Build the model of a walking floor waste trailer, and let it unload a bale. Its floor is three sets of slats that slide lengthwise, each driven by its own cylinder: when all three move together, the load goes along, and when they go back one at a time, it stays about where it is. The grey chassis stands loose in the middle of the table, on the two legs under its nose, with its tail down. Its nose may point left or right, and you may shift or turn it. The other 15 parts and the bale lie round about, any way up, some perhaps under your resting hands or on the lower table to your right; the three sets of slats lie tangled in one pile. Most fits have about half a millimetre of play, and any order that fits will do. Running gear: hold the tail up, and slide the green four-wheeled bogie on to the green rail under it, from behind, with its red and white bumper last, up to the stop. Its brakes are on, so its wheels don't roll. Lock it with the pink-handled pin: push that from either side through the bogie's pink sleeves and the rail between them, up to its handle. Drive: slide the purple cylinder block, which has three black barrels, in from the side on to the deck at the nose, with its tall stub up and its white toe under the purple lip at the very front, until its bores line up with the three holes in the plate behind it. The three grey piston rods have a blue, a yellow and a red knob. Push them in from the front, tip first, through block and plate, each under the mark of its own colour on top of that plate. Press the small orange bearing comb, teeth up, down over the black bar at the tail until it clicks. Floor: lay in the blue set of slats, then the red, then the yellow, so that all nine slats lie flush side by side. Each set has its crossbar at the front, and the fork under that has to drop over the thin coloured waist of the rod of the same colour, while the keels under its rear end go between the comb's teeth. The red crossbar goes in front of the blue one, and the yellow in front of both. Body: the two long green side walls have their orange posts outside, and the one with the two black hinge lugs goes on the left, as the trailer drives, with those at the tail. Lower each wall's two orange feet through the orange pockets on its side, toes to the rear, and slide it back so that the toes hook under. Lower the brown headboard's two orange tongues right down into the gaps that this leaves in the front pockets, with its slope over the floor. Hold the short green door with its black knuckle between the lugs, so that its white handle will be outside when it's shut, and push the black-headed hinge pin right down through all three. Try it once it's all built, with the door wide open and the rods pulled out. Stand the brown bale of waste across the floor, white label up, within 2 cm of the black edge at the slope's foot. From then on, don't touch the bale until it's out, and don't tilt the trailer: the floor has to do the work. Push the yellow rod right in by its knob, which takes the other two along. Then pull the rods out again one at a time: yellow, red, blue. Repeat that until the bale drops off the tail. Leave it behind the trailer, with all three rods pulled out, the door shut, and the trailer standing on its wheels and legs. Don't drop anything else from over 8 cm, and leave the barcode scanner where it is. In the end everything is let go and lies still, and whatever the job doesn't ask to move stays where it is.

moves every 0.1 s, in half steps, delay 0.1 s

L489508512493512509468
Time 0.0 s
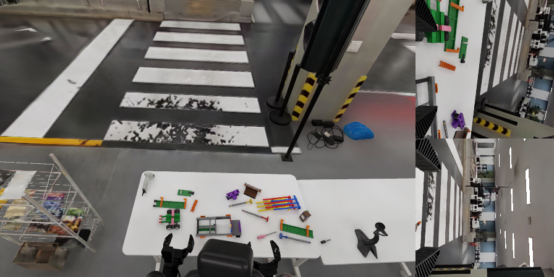C546 R573769341493486599600502508102e587738210 L475799357517530594598481488102e442750220

L481516525488526518468
L471510536489530522472
L471512536489530522487
L471512536489530522500e418502568
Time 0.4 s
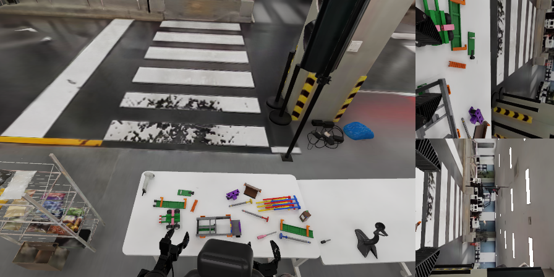C546 R573769341493486599600502508102e587738210 L472804361529541587596490473072e432751227

L471512536489530522500e419498574
L471514536489530524500
L471514536489530522500
L471514536487530522500
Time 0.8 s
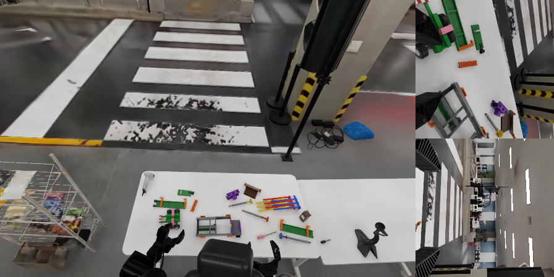C546 R573769341493486599600502508102e587738210 L467808367540554574588501452071e416751241

L471516536487530522500
L472516534489530522500
L472520532487530522500
L472520534487530522500
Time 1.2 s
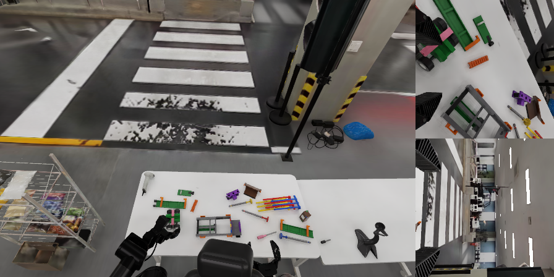C546 R573769341493486599600502508102e587738210 L462811373546567559575507434071e405747259

L473518536487530522500
L472520532487530522500
L472520532487530522500
L472520534487530522500
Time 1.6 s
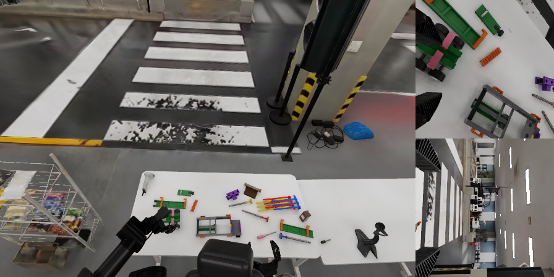C546 R573769341493486599600502508102e587738210 L456816378546579541557510418071e400743276

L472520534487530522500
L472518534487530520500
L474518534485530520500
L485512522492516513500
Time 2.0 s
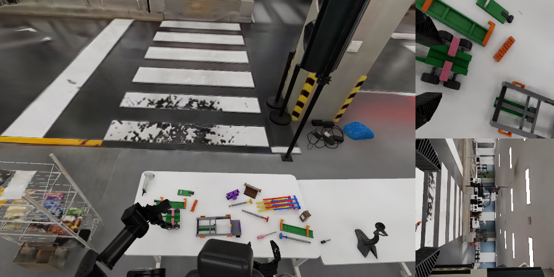C546 R573769341493486599600502508102e587738210 L451820384540589523535508407071e402741291

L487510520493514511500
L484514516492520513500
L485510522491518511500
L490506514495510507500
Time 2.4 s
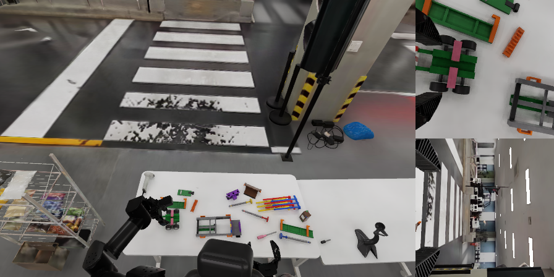C546 R573769341493486599600502508102e587738210 L447822388534593512522505403071e405741300

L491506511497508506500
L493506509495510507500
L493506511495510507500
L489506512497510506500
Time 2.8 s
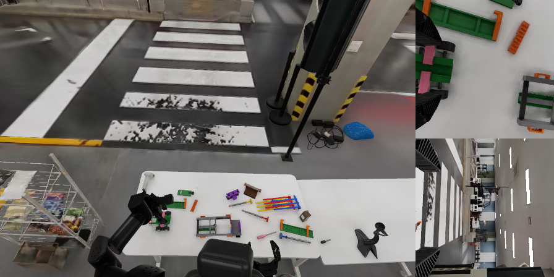C546 R573769341493486599600502508102e587738210 L446823390530595507515502401071e408741305

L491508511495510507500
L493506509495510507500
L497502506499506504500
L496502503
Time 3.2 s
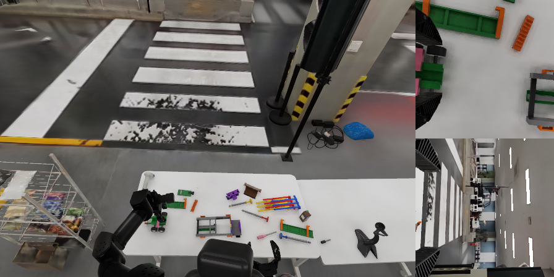C546 R573769341493486599600502508102e587738210 L444825392526597502509500400071e410740309

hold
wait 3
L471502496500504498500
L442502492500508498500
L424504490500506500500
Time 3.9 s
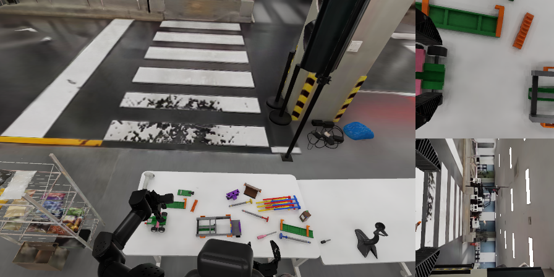C546 R573769341493486599600502508102e587738210 L441825392527596502505500400071e410740309

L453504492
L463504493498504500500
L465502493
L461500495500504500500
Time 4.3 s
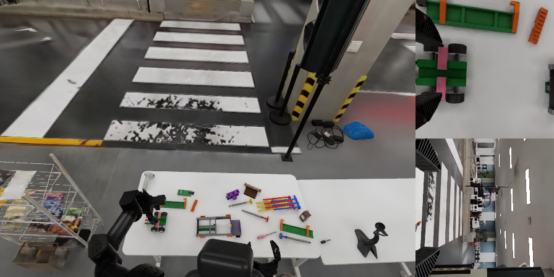C546 R573769341493486599600502508102e587738210 L432826390527596500501500400071e408738308

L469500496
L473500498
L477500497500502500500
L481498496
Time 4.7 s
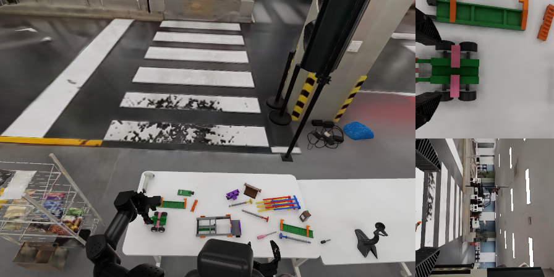C546 R573769341493486599600502508102e587738210 L426826389527596500499500400071e407737308

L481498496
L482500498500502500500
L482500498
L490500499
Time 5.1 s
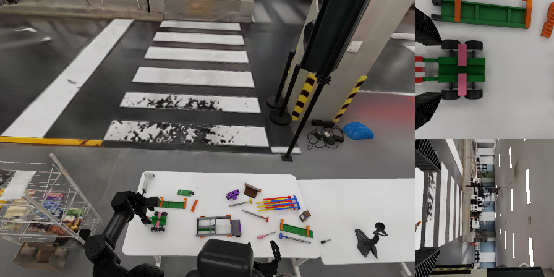C546 R573769341493486599600502508102e587738210 L423826389527596500497501400071e407736308

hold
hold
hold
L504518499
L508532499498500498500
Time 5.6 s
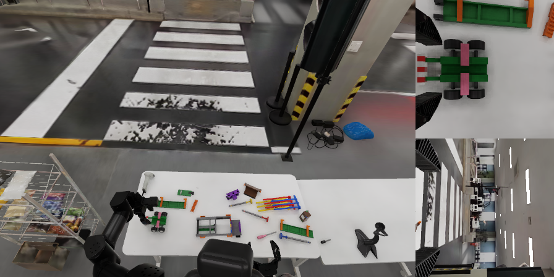C546 R573769341493486599600502508102e587738210 L422827389527596500497501400071e407737308

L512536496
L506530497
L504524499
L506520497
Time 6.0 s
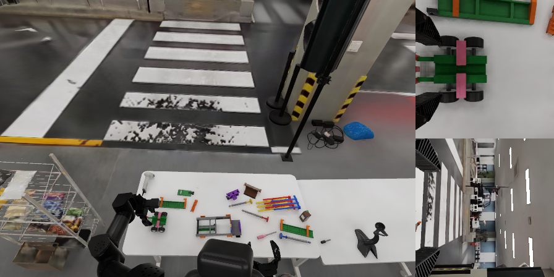C546 R573769341493486599600502508102e587738210 L424833389528596499497500400071e410739310

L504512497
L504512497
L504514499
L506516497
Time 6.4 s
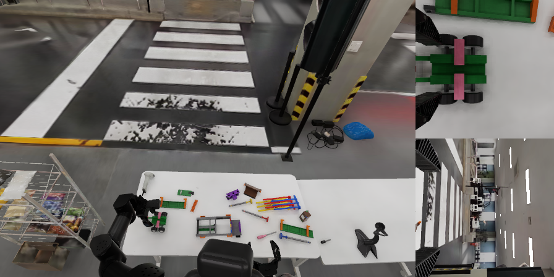C546 R573769341493486599600502508102e587738210 L425835389528596499497500400071e411740311

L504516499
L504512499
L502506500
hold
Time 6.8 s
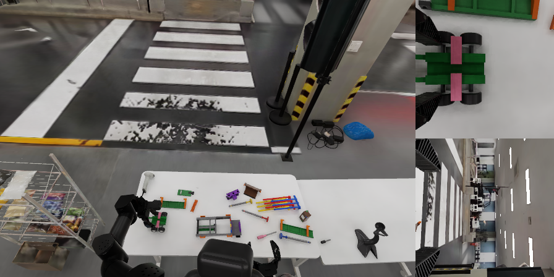C546 R573769341493486599600502508102e587738210 L425838388528596499497499400071e413741311

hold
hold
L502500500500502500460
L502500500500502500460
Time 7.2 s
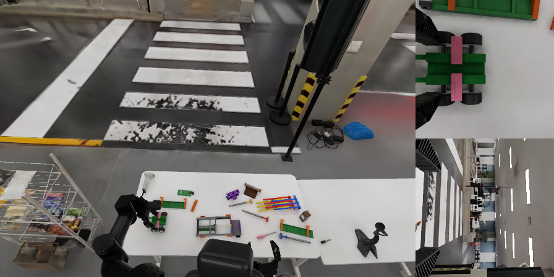C546 R573769341493486599600502508102e587738210 L425838389528596499497499400067e413741311

L500500500500500500460
L500500500500500500460
L500500500500500500460
L500500500500500500460
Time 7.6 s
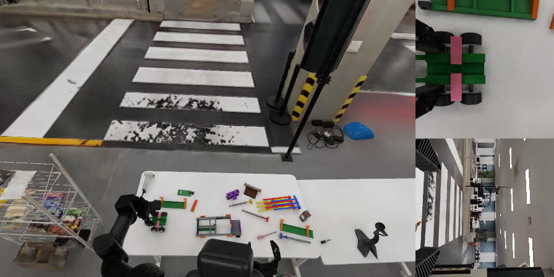C546 R573769341493486599600502508102e587738210 L425838389528596499497500400048e413741311

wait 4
L500484500
L500466500
L498452502
L501450504
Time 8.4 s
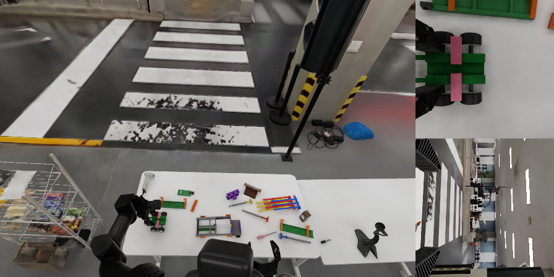C546 R573769341493486599600502508102e587738210 L425834388527596498497499400048e411740310

L503468504
L503486504
L500496502
L498496502
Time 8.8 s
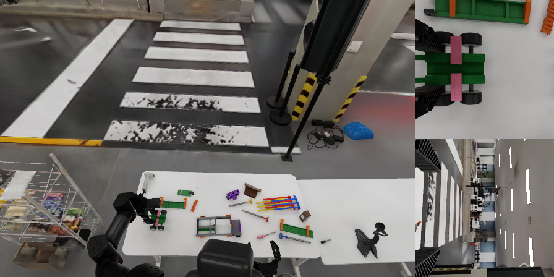C546 R573769341493486599600502508102e587738210 L425830388528596498496499400048e408738309

L498496502
L500496502
L500496502
L500496502
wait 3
R487514506495492497460 L528496496
